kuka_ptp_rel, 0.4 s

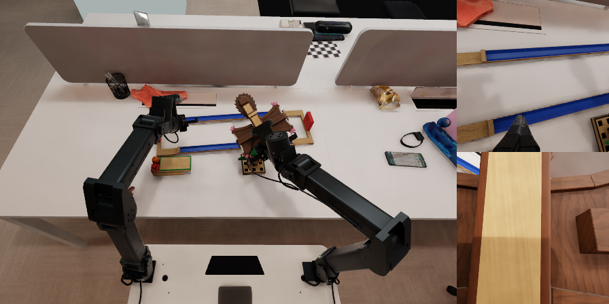R joints 35 85 69 -19 23 -12, 395 -111 216, 83 10 -55, 36 -85 38, 31. L joints -8 103 90 -33 7 -15, 490 197 188, 65 -24 -72, -5 -96 27, 0. Camera -93 41 915, 53 -2 -85, 0 -100 2

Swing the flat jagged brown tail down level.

R: PTP_REL {A1 -2.89, A2 1.15, A3 2.97, A4 -4.64, A5 0.68, A6 5.97}
R: GRIP(0.0)
L: PTP_REL {A1 3.38, A2 -0.15, A3 -7.49, A4 9.98, A5 -2.80, A6 3.68}
